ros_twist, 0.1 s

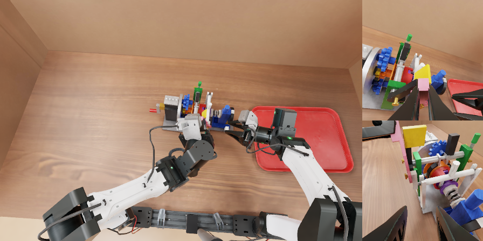R 325 -111 166, 32 85 -41, 94 -35 0, 36. L 315 -5 224, 93 -21 -29, -7 -90 43, 11. Camera 36 57 868, 40 1 -92, 7 -100 2

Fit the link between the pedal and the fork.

right_twist: {linear: {x: 0.000, y: 0.000, z: 0.000}, angular: {x: 0.00, y: 0.00, z: 0.00}}
right_gripper: {position: 0.036}
left_twist: {linear: {x: 0.003, y: 0.021, z: -0.012}, angular: {x: -0.39, y: 0.08, z: 0.03}}
left_gripper: {position: 0.000}
